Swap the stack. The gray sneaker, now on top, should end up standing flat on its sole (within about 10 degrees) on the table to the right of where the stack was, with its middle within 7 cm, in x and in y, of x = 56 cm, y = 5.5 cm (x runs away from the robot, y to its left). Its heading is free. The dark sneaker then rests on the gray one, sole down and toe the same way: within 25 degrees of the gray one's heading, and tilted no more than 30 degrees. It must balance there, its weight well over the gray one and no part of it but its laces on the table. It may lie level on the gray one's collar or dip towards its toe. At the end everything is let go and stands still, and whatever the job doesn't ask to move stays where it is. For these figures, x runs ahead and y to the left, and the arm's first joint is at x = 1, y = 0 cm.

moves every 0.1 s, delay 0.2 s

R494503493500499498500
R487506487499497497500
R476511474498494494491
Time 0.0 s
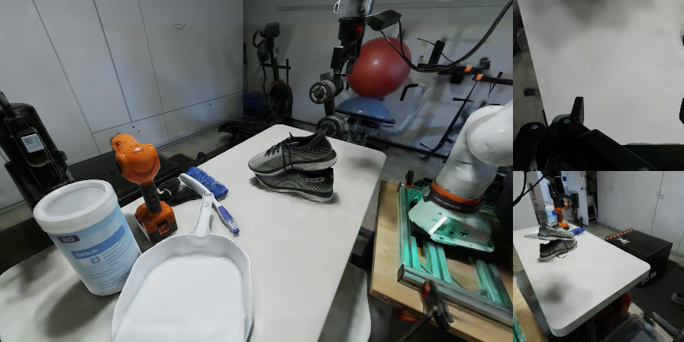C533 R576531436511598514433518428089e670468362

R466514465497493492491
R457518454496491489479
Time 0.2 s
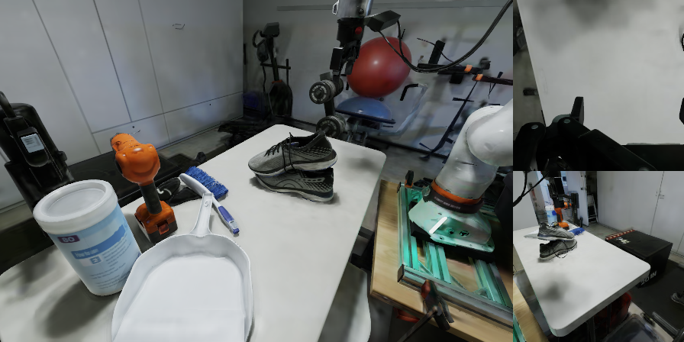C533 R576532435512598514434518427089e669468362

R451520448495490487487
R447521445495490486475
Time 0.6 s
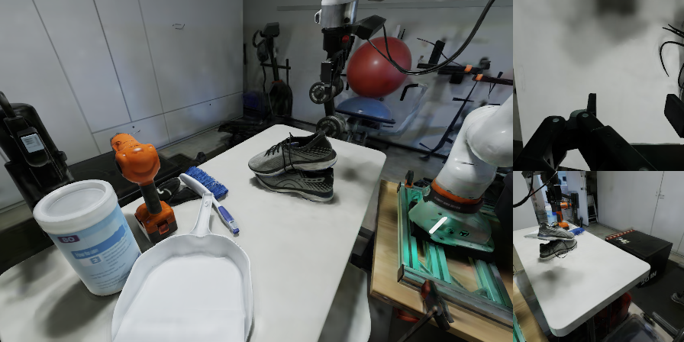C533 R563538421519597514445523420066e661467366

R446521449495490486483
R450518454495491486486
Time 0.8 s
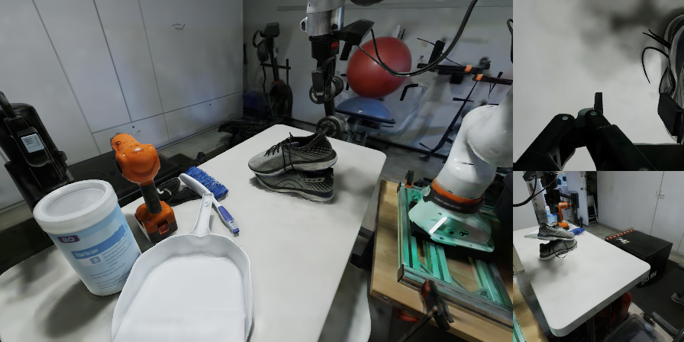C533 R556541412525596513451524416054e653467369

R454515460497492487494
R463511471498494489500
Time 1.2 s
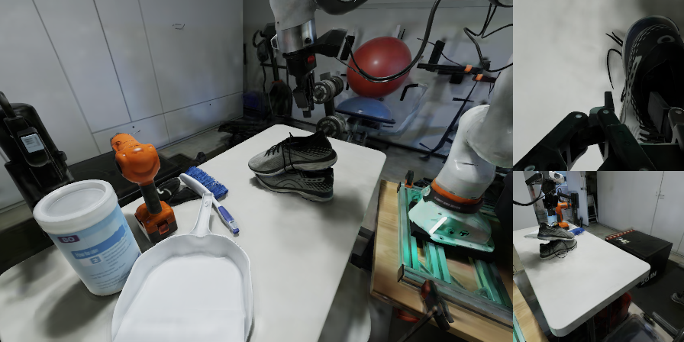C533 R542548396534593512464525410038e636470375

R490498497500499496500
R497495501
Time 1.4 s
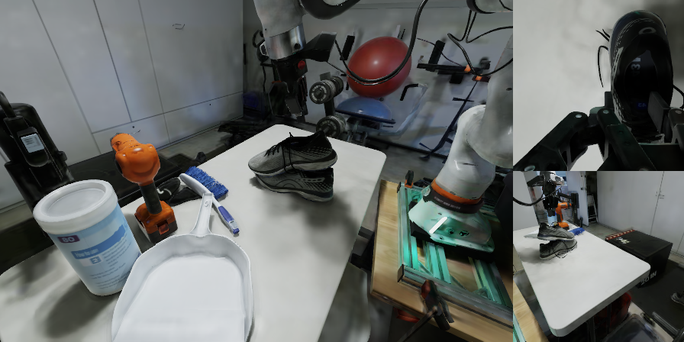C533 R537550393537592512467525409038e630472377

R500494502
R502494502
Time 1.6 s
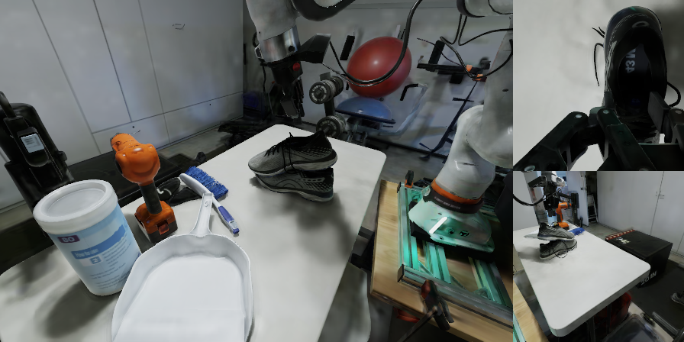C533 R536551392538592511468524408038e627473378

R502495502
R502497501
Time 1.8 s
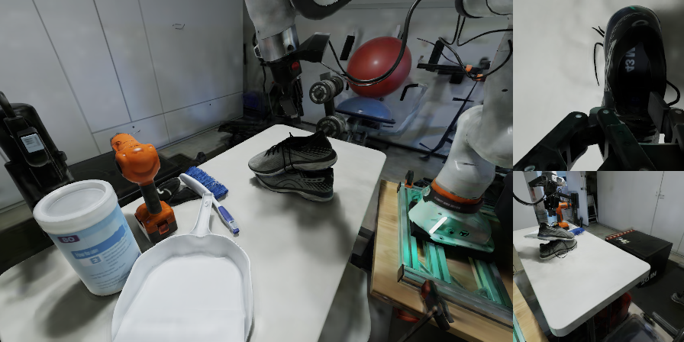C533 R535551392538592511468524408038e626474378

hold
hold
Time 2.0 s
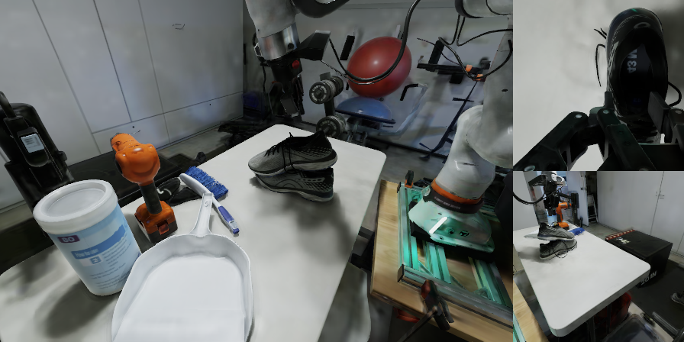C533 R536550393539591511468525409038e626474378

hold
hold
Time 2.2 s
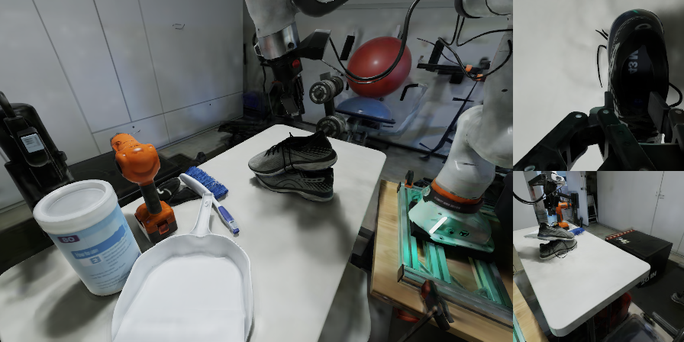C533 R536549393540591512468525409038e626474378

hold
hold
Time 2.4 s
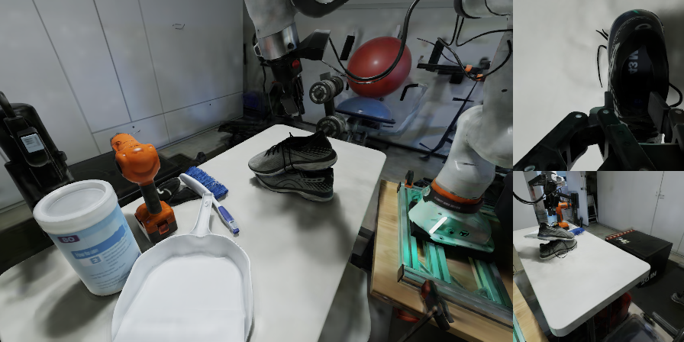C533 R536549393540591512469526409038e626474378

hold
R504506502
R507513504
R514524507
R519534510501501501500
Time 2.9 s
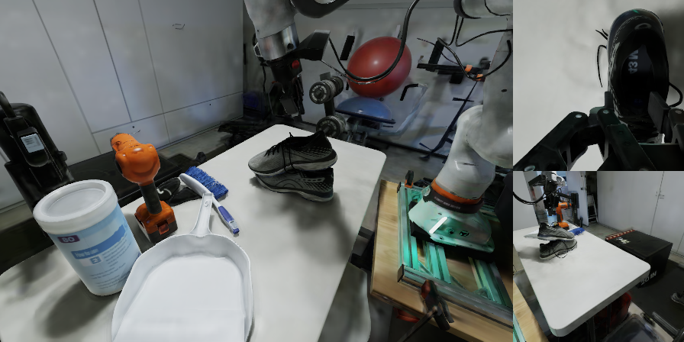C533 R536550393540591512469526409038e626474378

R521542512
R524544513
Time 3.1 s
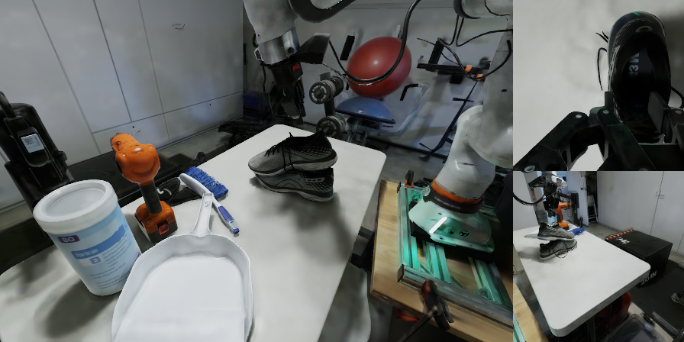C533 R537552393542590512469526409038e626474378

R523539512501500503500
R522533510501500503500
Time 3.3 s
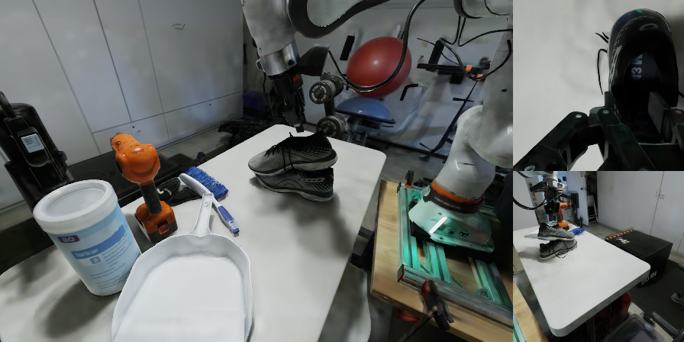C533 R539559394542590512469527409038e626474379

R520526509501500504500
R517522508501500504500
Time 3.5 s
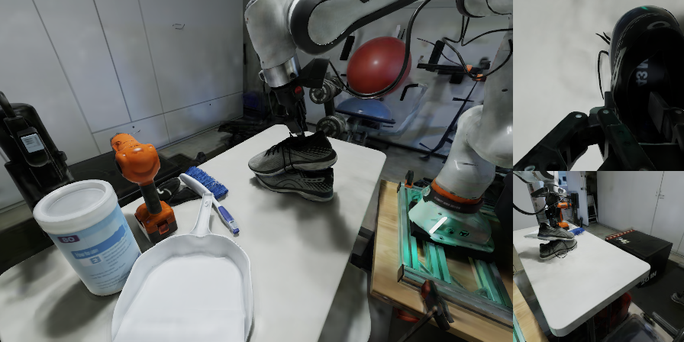C533 R542565395543589512469527409038e627473379

R515518508501500504500
R513515508501500504500
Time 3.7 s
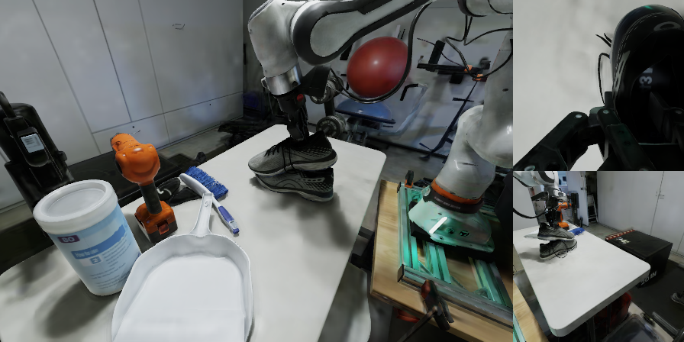C533 R543568395543589512469527409038e628473379

R510510507500500504500
R508505506500500504500
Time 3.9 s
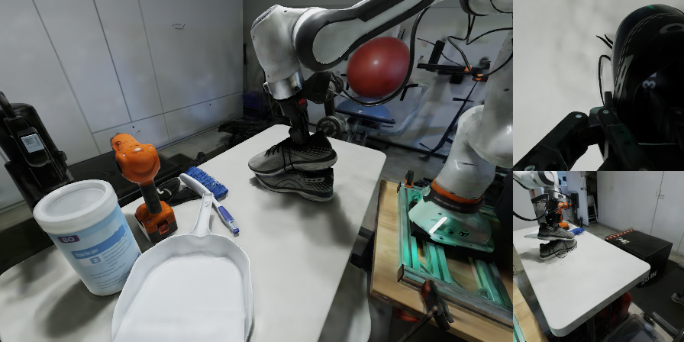C533 R545571396543589512469527409038e629473378

R506502506500500504462
R506501505500500504462
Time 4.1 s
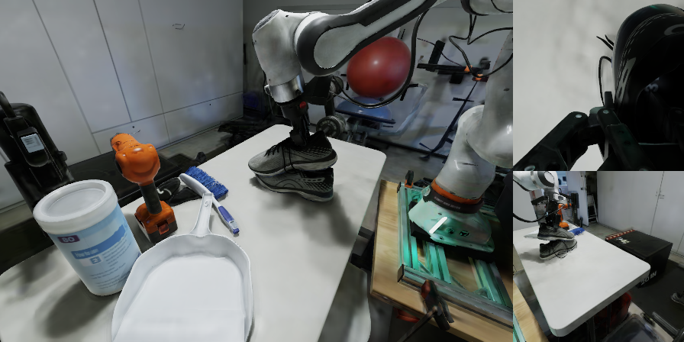C533 R546573396543589512469528409038e629473378

R505501505500500504465
R505503504500500504475
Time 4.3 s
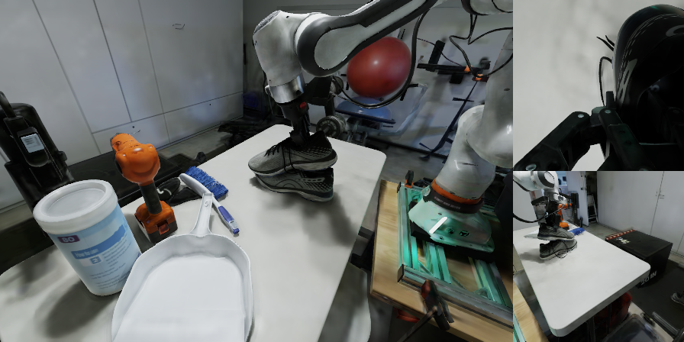C533 R546573396543589512469528409035e629473378

R505503503500500503480
R505502502499500502480
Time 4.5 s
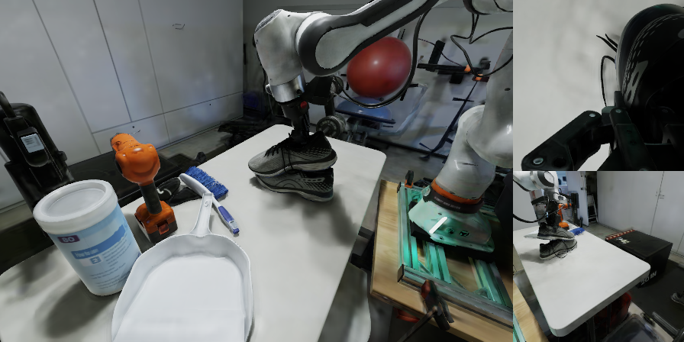C533 R546573397542590513469528409020e630472378

R504501501499500501480
R502501500
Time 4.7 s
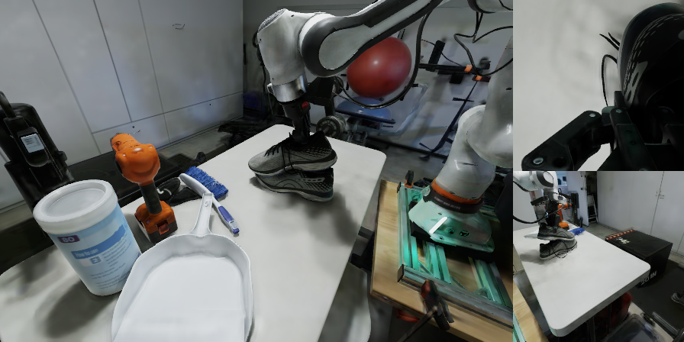C533 R547573397540590513468528409020e631472377

R500495498
R500490498
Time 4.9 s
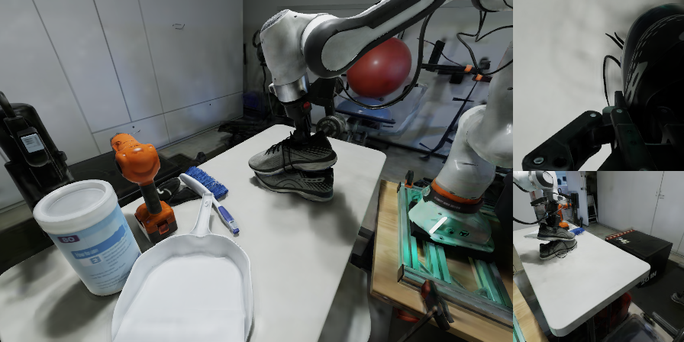C533 R547573398540591514468528409019e632471377

R500478498
R500466498
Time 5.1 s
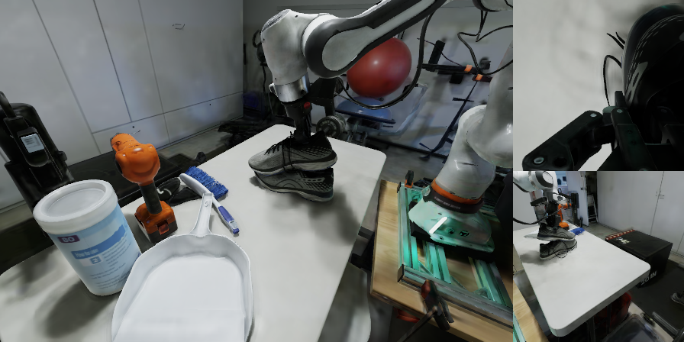C533 R547573398539591514468528409018e633471377

R500459498
R499456497
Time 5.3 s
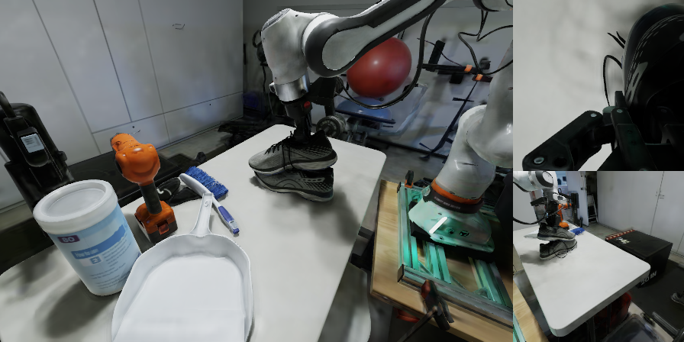C533 R548573398539591513468527409018e633471377

R498465497
R497476497
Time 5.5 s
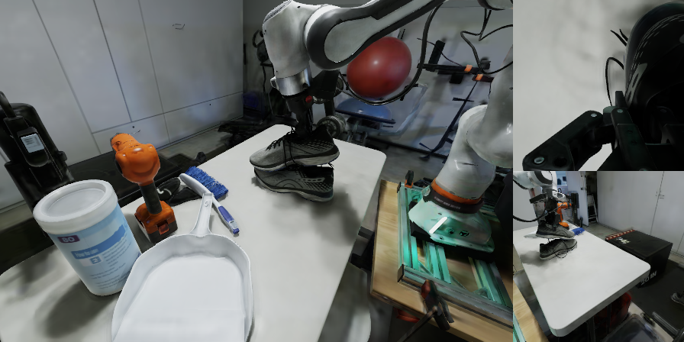C533 R548568398539591513468527409018e635470376

R497485497
R497489497
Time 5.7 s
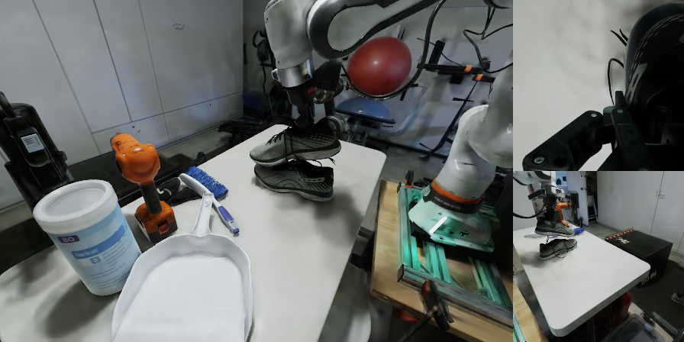C533 R548564398538591514468527409018e636470375

R497490497
R497490497
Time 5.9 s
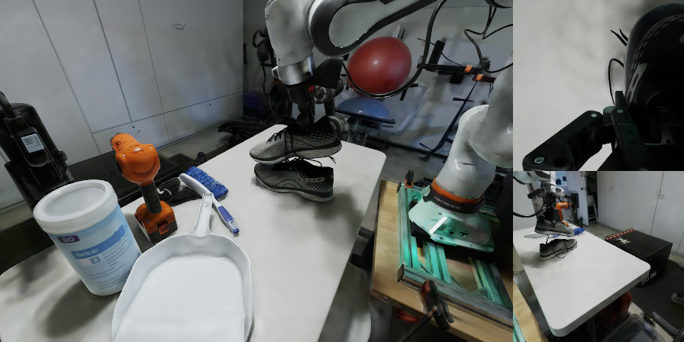C533 R548563398538591514468527409018e637470375

R496491497
R495495498
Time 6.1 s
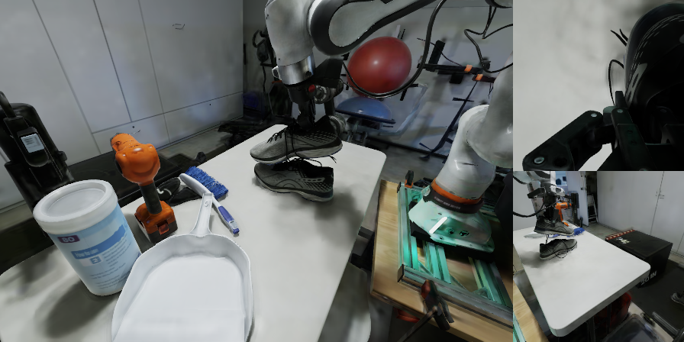C533 R548563398539591513468527409018e637470375

R496499498
R497502499
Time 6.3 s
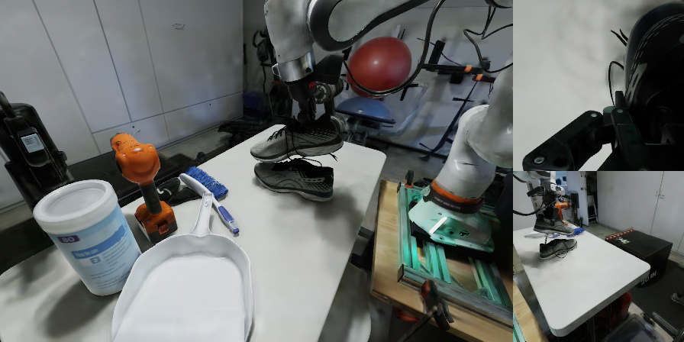C533 R548561398539591513468527409018e636470375

R498503499
R499502499
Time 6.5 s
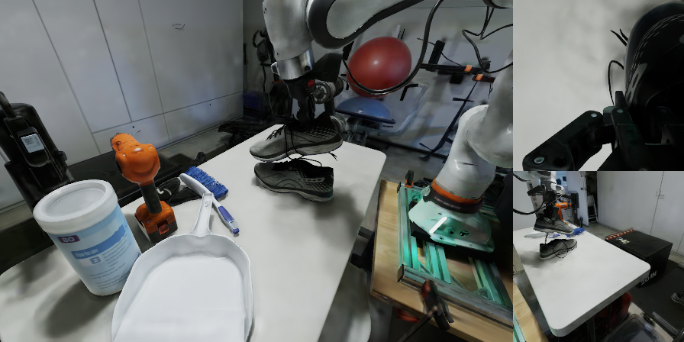C533 R548560398540591512468526409018e636470376

R500500499
R501499499
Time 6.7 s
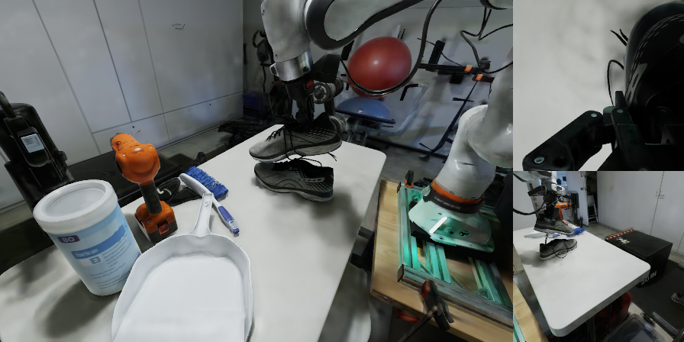C533 R547561398540591512468526409018e635470376

R501498499
R501498499
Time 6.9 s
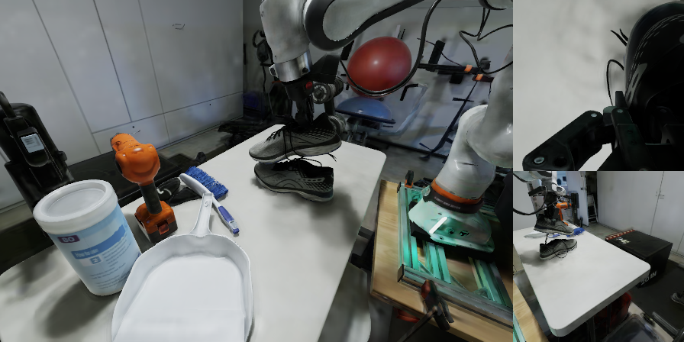C533 R547561397540591512468526409018e634470376

R502499500
R502499501
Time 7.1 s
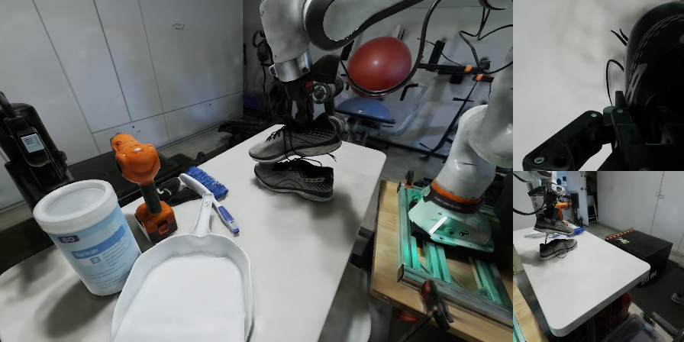C533 R547561397540591512468526409018e634470376

R502499501
R502499501
R503500508
R504501515
R506504530501501501490
R507506544501500502490
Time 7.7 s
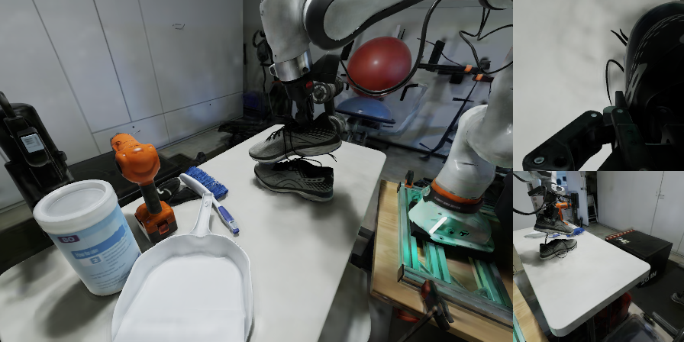C533 R547561397540591512468526409018e634470376

R509510562503500508490
R509514573506500515490
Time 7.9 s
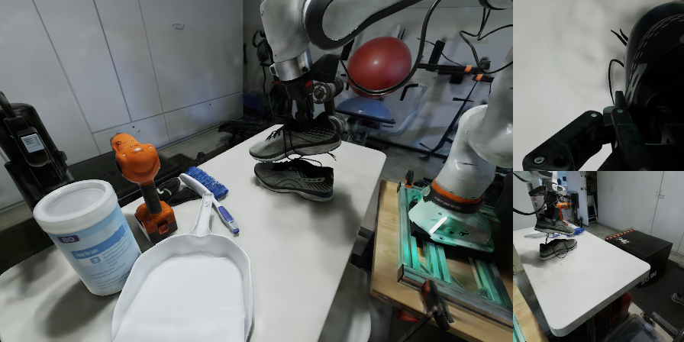C533 R548561400540591512467526409018e635470377

R510523578508500520490
R514528577509499522490
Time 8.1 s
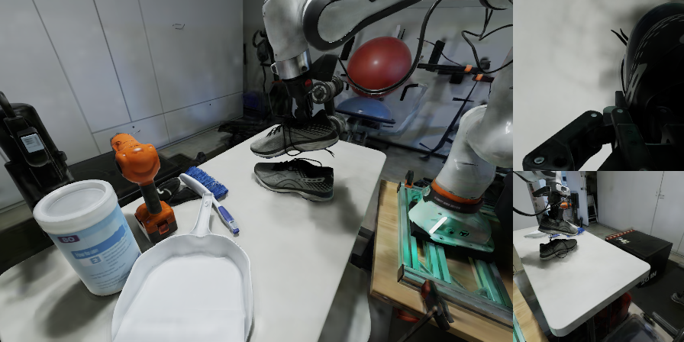C533 R548562408538592512465526410018e636470377

R515541567509499522490
R515551558510499522490
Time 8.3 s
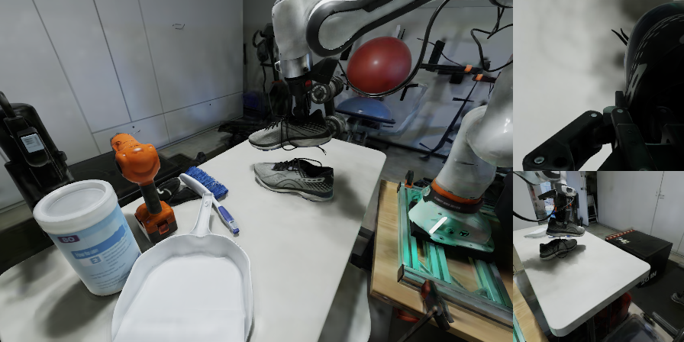C533 R548565420529595514461525411018e639469378

R513560542508498516490
R511565529506498511490
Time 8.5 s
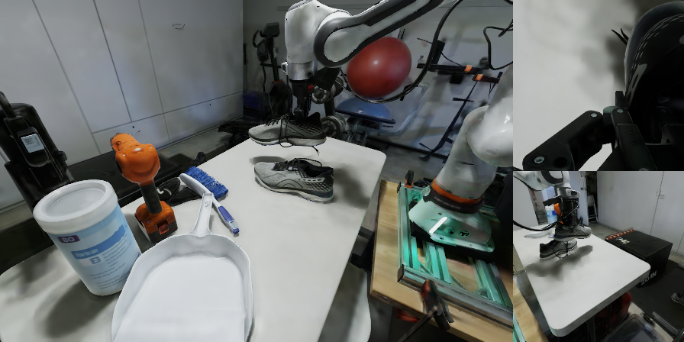C533 R549569429521596517458525413018e642468377

R507559516503498506490
R501552509502499504490
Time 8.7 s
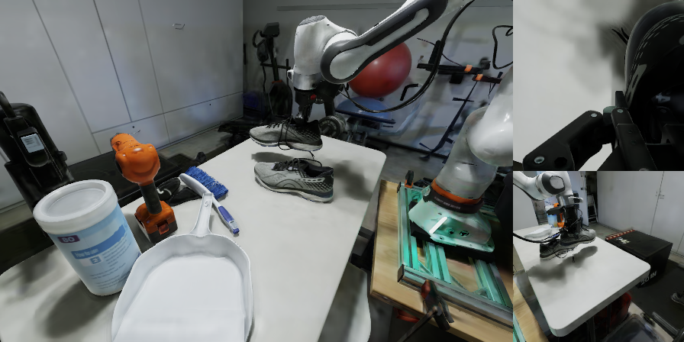C533 R551579438511597521456524414018e644468378

R497541506502499503490
R495532506502500503490
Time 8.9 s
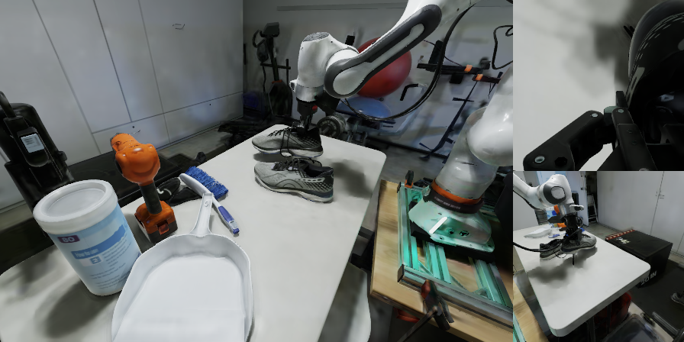C533 R553588439509597522456524414017e643469379

R496524506502500503490
R497520506502500503490
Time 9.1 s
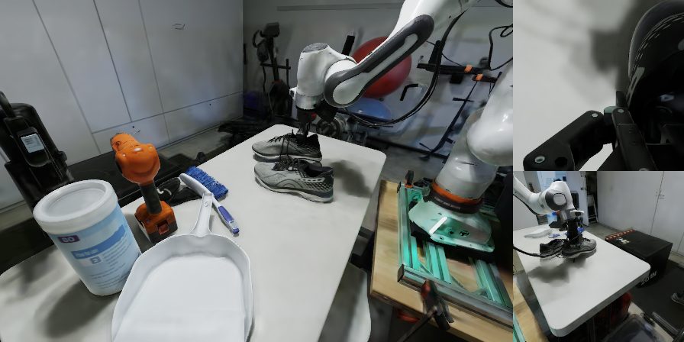C533 R553593439509597522456524413017e640469381

R497514506502500503490
R497511506501500503490
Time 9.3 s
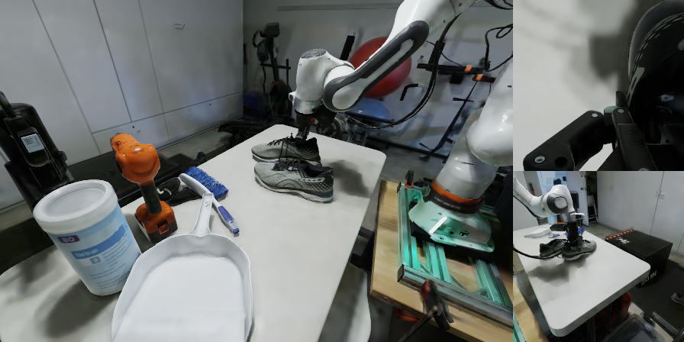C533 R553596439509597523456524413017e639470382

R497511505501500503519
R497511505501500503519
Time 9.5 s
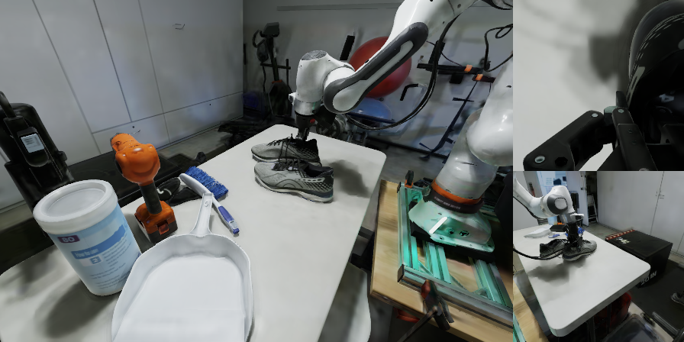C533 R553597439509597523456524414017e638470383

R498511505501500502519
R500511505501500502510
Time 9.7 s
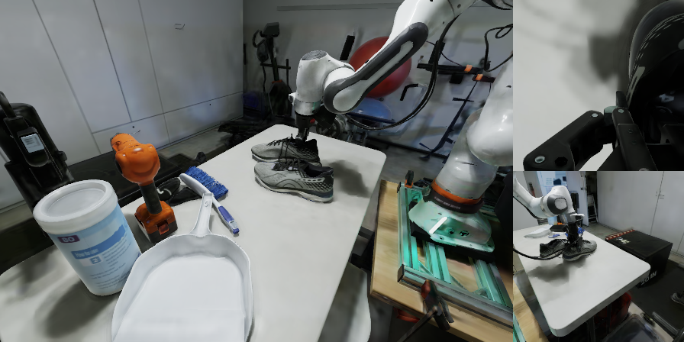C533 R553597439508597523456524414021e638470383

R501510504
R501509502
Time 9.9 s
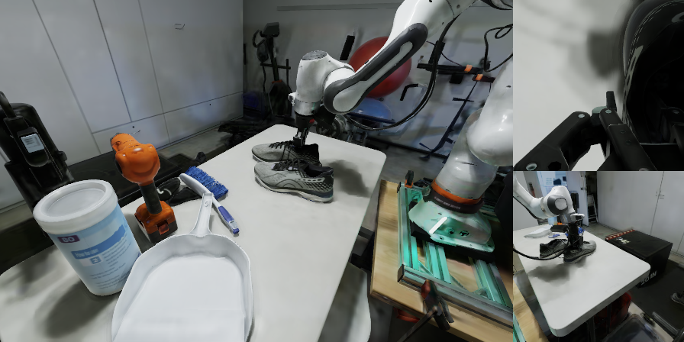C533 R552597440507597524455524414035e638470383

R501508501
R502507500
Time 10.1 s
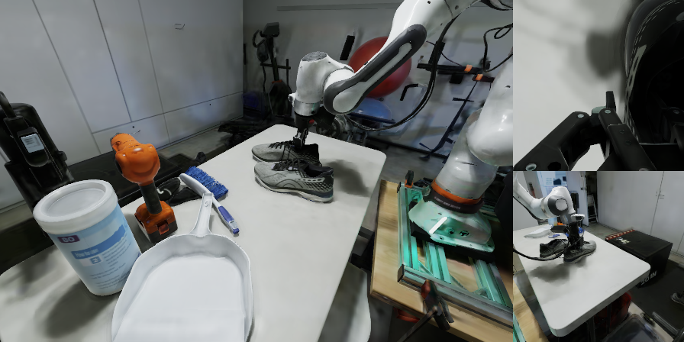C533 R552598441507597524455524414035e638470383

R501505500
R501502501
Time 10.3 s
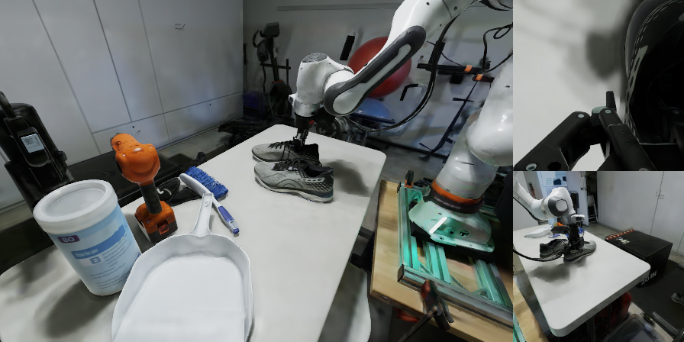C533 R552599441506597524455524414035e638470384

hold
hold
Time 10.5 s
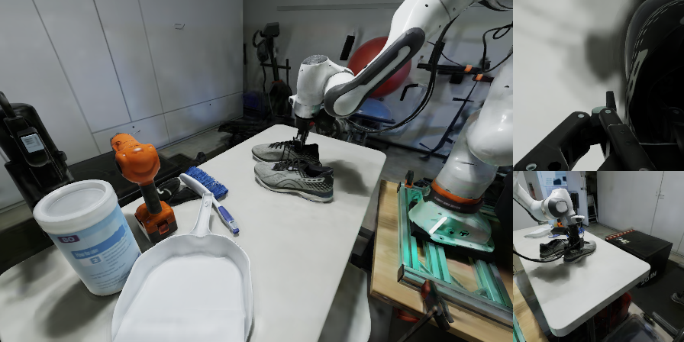C533 R552600441506597524455524414035e637470384

hold
hold
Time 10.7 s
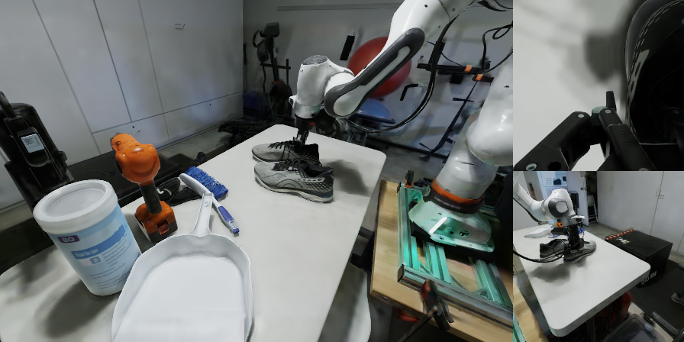C533 R552600441506597524455524414035e637470384

R499491498500500500505
R499483496500500500505
R498466491
R497450487
